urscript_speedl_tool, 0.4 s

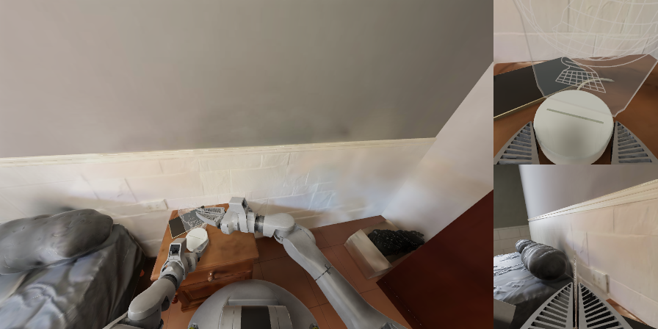R -194 483 381, -96 11 26, 27 12 95, 3. L -244 674 365, -1 57 82, 100 0 2, 102. Base. Camera 697, 0 54 84, 100 0 0

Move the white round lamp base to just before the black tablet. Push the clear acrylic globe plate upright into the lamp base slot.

speedl(in_tool([-0.015, 0.000, 0.008, 0.01, -0.01, -0.04]), a=5) # right
rq_move(255) # right
speedl(in_tool([0.000, 0.000, 0.000, 0.00, 0.00, 0.00]), a=5) # left
rq_move(124) # left
set_base([0.000, 0.000, 0.000])
